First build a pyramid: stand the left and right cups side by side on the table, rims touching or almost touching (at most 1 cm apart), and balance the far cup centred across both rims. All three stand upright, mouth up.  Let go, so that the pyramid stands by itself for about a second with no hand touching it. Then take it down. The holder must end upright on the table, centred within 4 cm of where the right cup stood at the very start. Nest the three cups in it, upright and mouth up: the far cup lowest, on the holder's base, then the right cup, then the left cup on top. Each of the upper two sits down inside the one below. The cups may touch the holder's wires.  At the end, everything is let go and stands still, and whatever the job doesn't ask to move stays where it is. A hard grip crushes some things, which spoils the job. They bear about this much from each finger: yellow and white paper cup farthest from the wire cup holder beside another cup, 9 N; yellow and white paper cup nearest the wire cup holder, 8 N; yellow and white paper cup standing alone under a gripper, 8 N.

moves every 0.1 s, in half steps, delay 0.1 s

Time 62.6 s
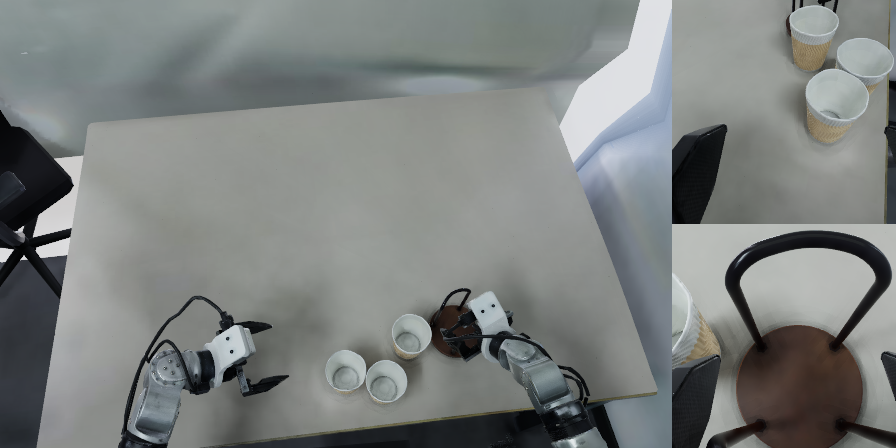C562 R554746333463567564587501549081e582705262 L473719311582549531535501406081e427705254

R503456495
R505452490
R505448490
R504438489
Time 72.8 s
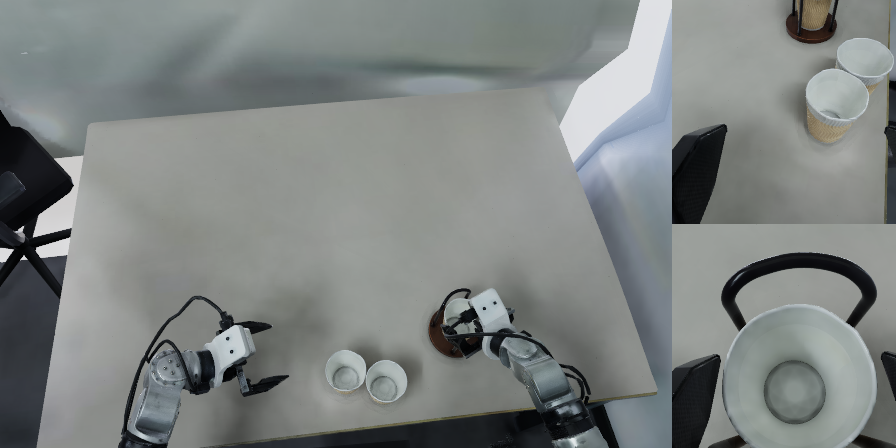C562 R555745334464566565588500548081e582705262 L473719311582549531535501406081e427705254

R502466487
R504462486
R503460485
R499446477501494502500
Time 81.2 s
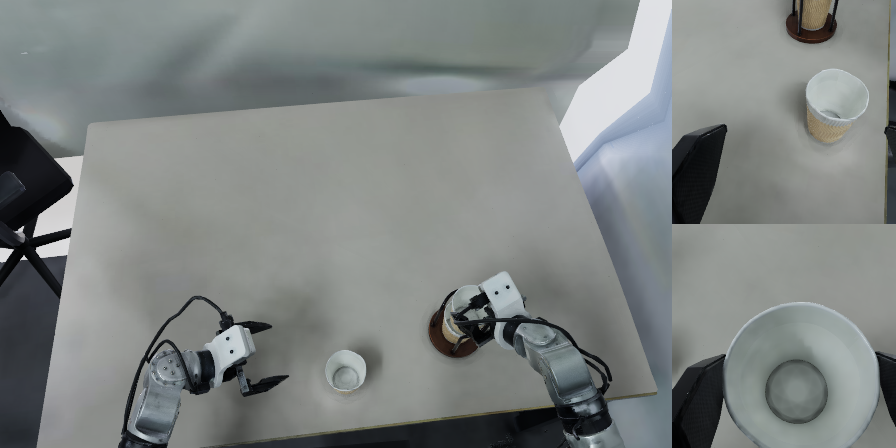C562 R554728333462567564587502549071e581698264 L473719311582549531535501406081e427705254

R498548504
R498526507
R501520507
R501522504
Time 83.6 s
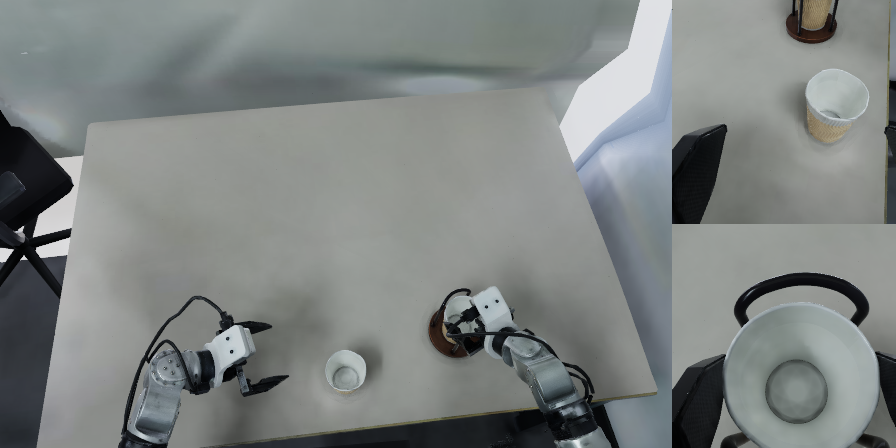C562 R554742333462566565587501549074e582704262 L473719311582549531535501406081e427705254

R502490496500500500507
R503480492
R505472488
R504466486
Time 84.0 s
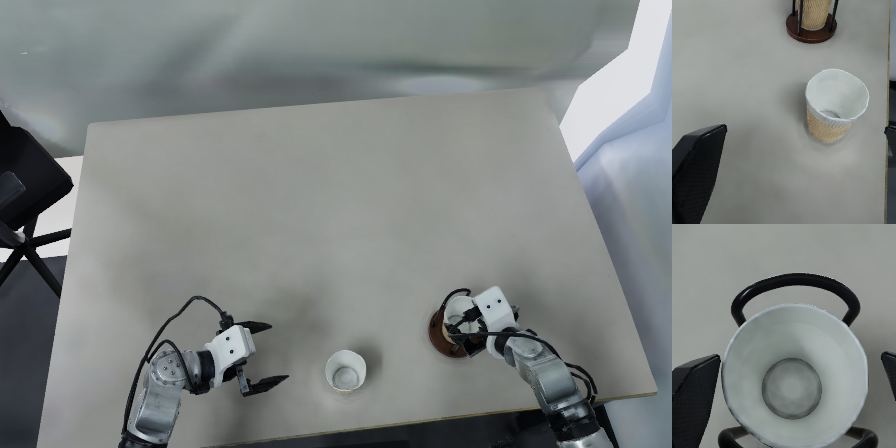C562 R555739333463566566587500549081e582702261 L473719311582549531535501406081e427705254

R503458482
R500450479
R471456470498484501500
R443468462498470501500
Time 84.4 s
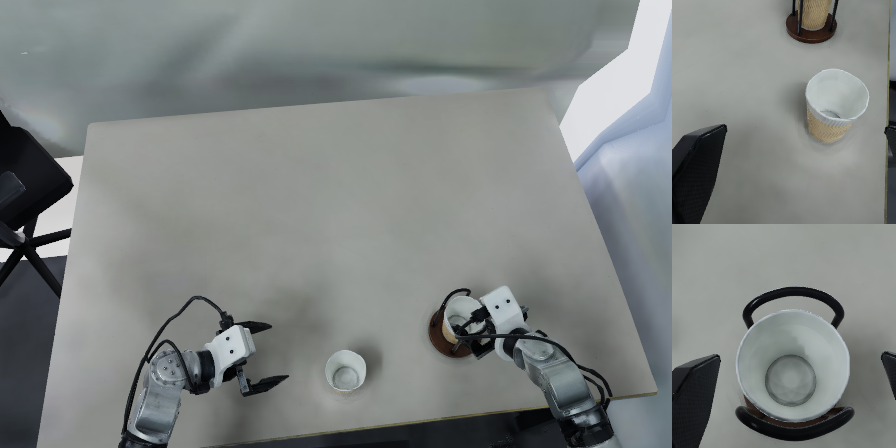C562 R555732330462566565587500550081e583698260 L473719311582549531535501406081e427705254

R424480458498460501500
R421488455498458501500
R440496464498468501500
R440508464497470500500
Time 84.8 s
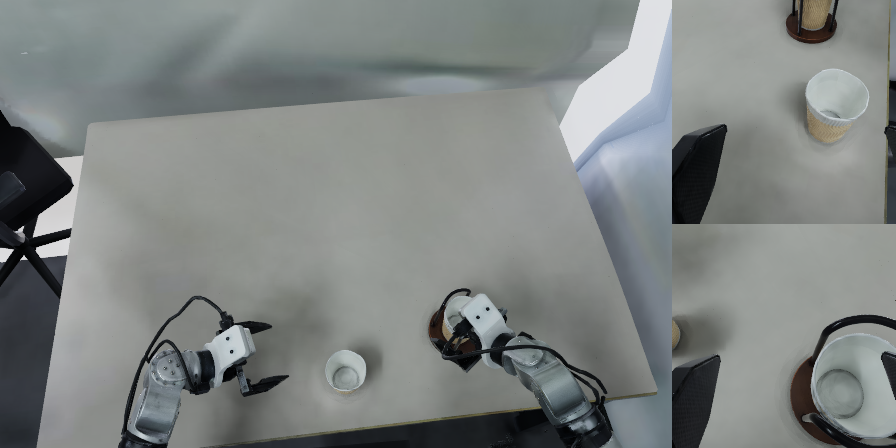C562 R542729323447565555573501569081e583697260 L473719311582549531535501406081e427705254

R433512463499468498500
R435514461499468498500
R436520460499468498500
R435524461499468498500
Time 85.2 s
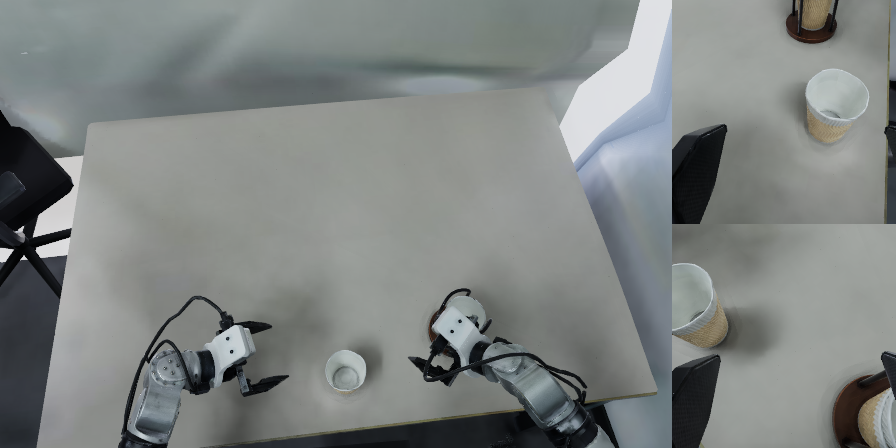C562 R531731318438565544559501581081e582699263 L473719311582549531535501406081e427705254

R436522463499470498500
R443522465500472497500
R451522468499474498500
R458520473499478498500
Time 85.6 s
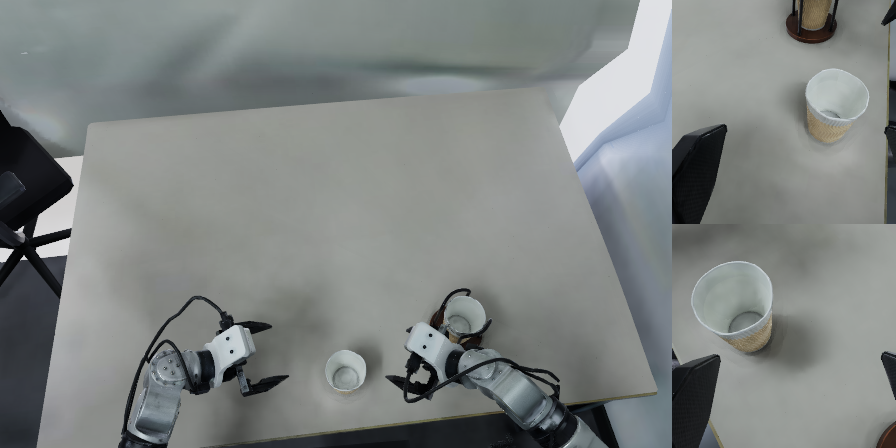C562 R520735312431565532544502590081e580702266 L473719311582549531535501406081e427705254

R466514479499482498500
R473510481500484497500
R478510484500488497500
R483510486499490498500
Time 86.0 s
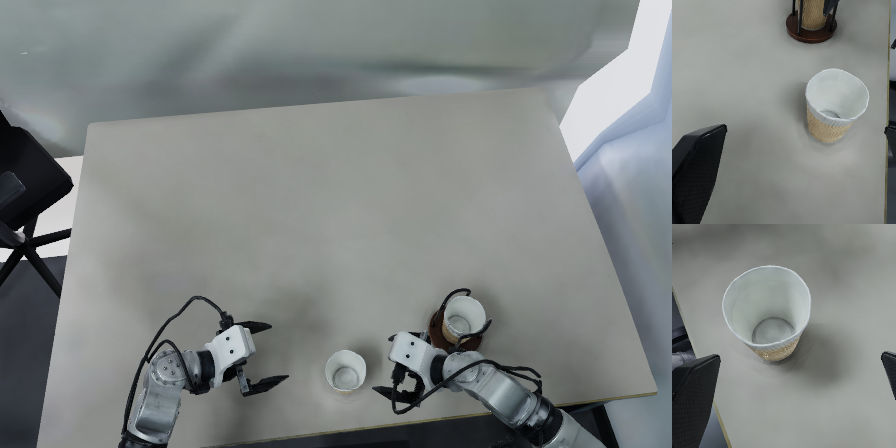C562 R515736310429565526535501594081e578704269 L473719311582549531535501406081e427705254

R484508487499490498500
R485508489500490500500
R485506489500492500500
R482506489500492500500
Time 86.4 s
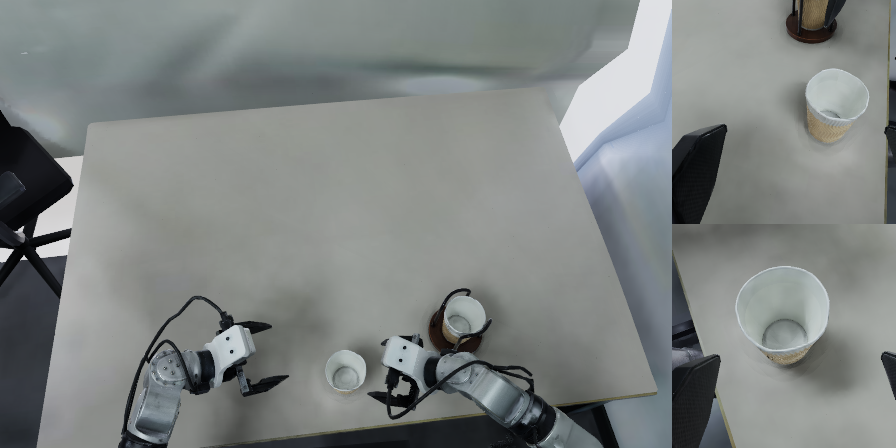C562 R512737308428565523531501595081e577705270 L473719311582549531535501406081e427705254

R488504489499494498500
R495502494
R499502496
R497502497
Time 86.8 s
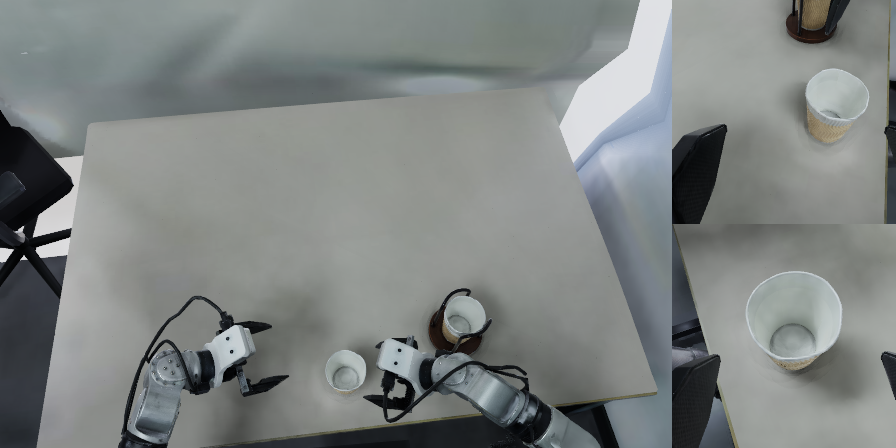C562 R511738307427566521529502596081e576706271 L473719311582549531535501406081e427705254

hold
hold
hold
hold
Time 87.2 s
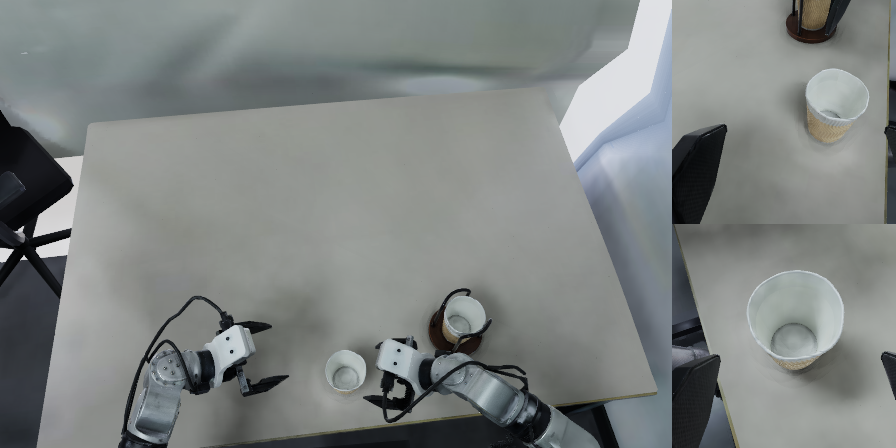C562 R511738307428566520529502596081e576706271 L473719311582549531535501406081e427705254

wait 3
R491514502
R483528504
R468544512
R462554517
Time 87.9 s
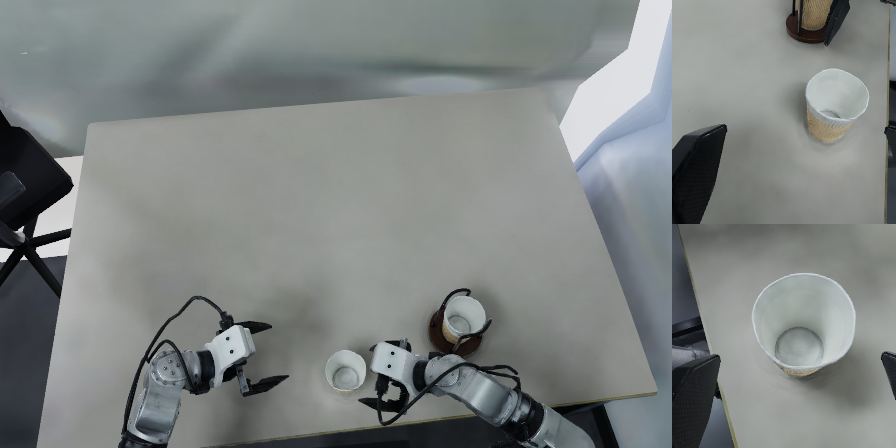C562 R507742307427565519527502596081e573709273 L473719311582549531535501406081e427705254

R458546518
R458530518
R469514516
R481510511
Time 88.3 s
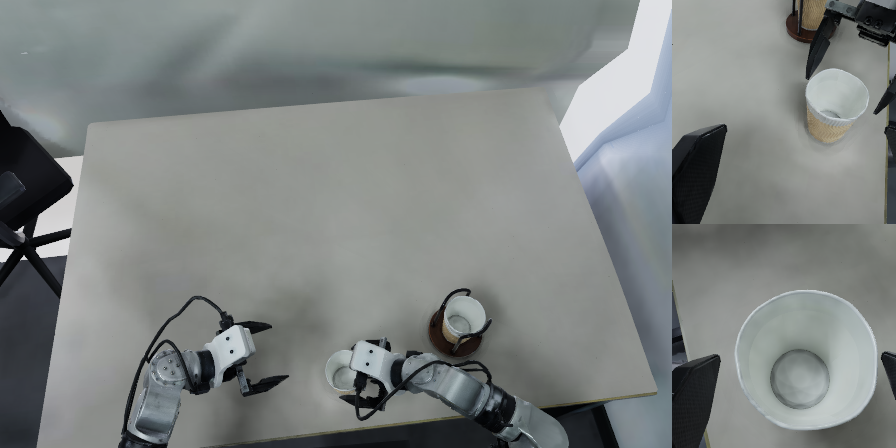C562 R499748310427565519527502596081e568714276 L473719311582549531535501406081e427705254

R491506508
R494502505
R498502504500500500488
R500500503500500500488
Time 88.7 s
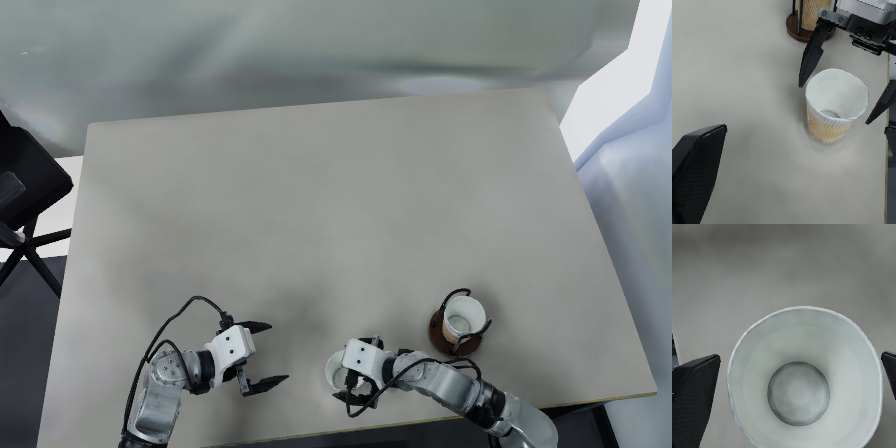C562 R498748310428566520528502596077e566714278 L473719311582549531535501406081e427705254

R500500503500500500493
R498498501
R500488500
R499480498
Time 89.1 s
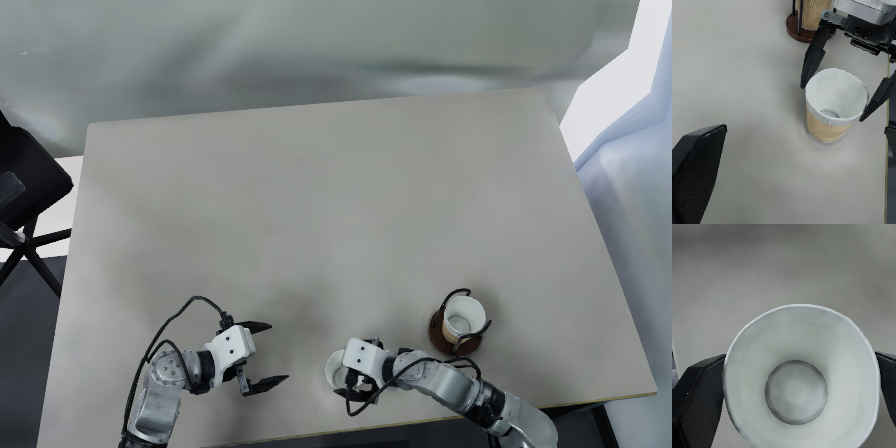C562 R498748311428566520528501596071e565714278 L473719311582549531535501406081e427705254

R499458498
R499442498
R500442497
R502450496
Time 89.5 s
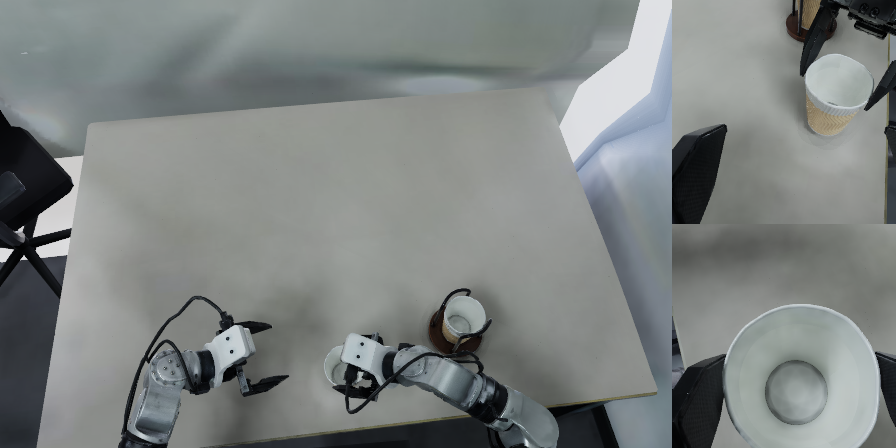C562 R497740311428566521528501596071e565711280 L473719311582549531535501406081e427705254

R500470497
R502486499
R502496499
R500496500
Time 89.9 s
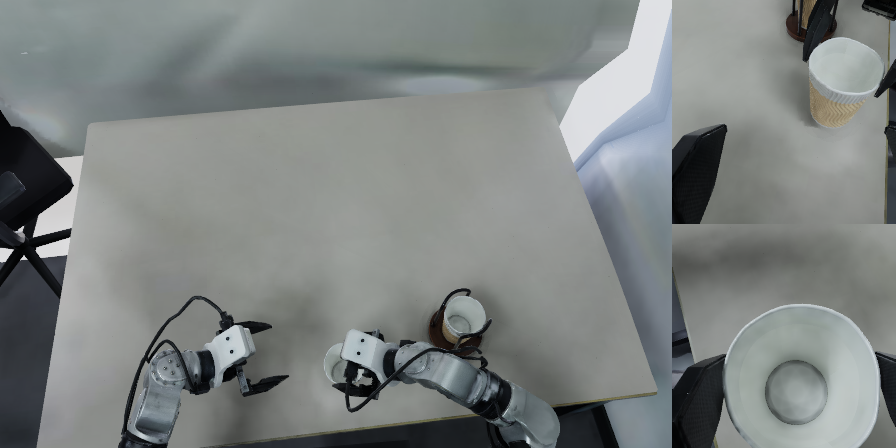C562 R497737311428566520528501596071e565708281 L473719311582549531535501406081e427705254

R500496500
R500496500
hold
hold
